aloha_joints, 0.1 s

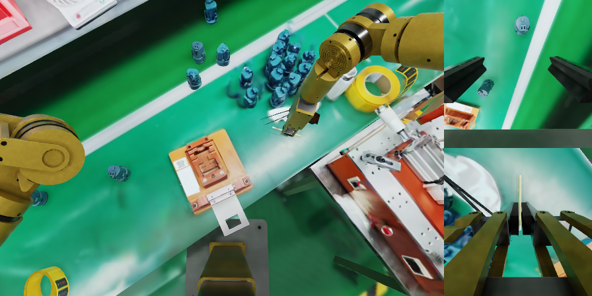R joints 4 85 116 55 -39 48 150, 445 -176 35, 0 0 -100, -95 32 0, 4. L joints 2 107 -128 -113 113 135 -51, 281 497 181, 1 1 -100, 64 77 2, 91. Camera 201 -3 766, 25 2 -97, 1 -100 -2
[0.037, 1.866, -2.240, -1.969, 1.967, 2.351, -0.893, 1.00, 0.071, 1.487, 2.029, 0.952, -0.677, 0.833, 2.614, 0.04]

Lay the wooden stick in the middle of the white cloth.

[0.037, 1.866, -2.240, -1.969, 1.967, 2.351, -0.893, 1.00, 0.141, 1.499, 1.985, 0.977, -0.605, 0.846, 2.591, 0.00]
